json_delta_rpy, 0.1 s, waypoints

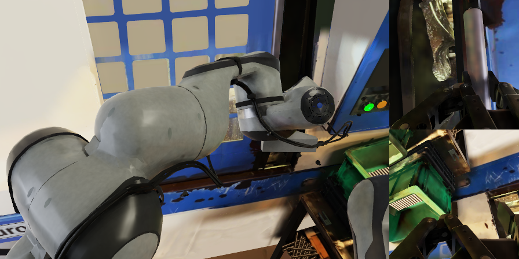R 308 -281 382, 47 0 -88, 0 100 1, 53. L 543 -37 393, 70 13 -70, -19 98 -1, 24. Camera -122 53 966, 69 15 -71, 21 -98 0

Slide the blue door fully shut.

{"right": {"position": {"x": 0.0, "y": -0.1, "z": 0.0}, "rotation": {"roll": -0.1, "pitch": -0.3, "yaw": 0.1}, "grip": 0.58}, "left": {"position": {"x": 28.8, "y": -65.2, "z": 0.0}, "rotation": {"roll": -0.1, "pitch": 1.4, "yaw": 0.0}, "grip": 0.00}}
